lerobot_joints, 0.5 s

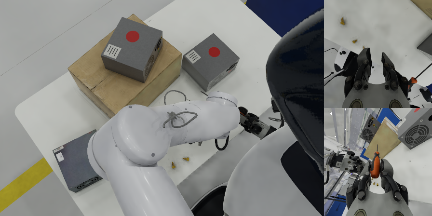R joints -129 -93 95 -98 -49 -47 -16, 250 -179 130, 97 26 6, 19 -54 -82, 24. L joints -18 -99 40 -97 -146 30 50, 309 -21 123, 26 9 -96, 54 -84 7, 27. Camera 145 224 1082, 27 -23 -93, -66 -76 0
{"right_j1.pos": -129.2, "right_j2.pos": -92.7, "right_j3.pos": 95.2, "right_j4.pos": -97.9, "right_j5.pos": -48.6, "right_j6.pos": -47.4, "right_j7.pos": -15.9, "right_grip.pos": 22, "left_j1.pos": -17.8, "left_j2.pos": -99.1, "left_j3.pos": 39.6, "left_j4.pos": -97.2, "left_j5.pos": -146.5, "left_j6.pos": 29.7, "left_j7.pos": 50.5, "left_grip.pos": 25}

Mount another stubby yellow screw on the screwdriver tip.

{"right_j1.pos": -130.5, "right_j2.pos": -89.4, "right_j3.pos": 92.3, "right_j4.pos": -95.7, "right_j5.pos": -54.6, "right_j6.pos": -45.6, "right_j7.pos": -25.9, "right_grip.pos": 0, "left_j1.pos": -11.2, "left_j2.pos": -97.5, "left_j3.pos": 40.7, "left_j4.pos": -100.4, "left_j5.pos": -146.3, "left_j6.pos": 24.8, "left_j7.pos": 54.9, "left_grip.pos": 26}
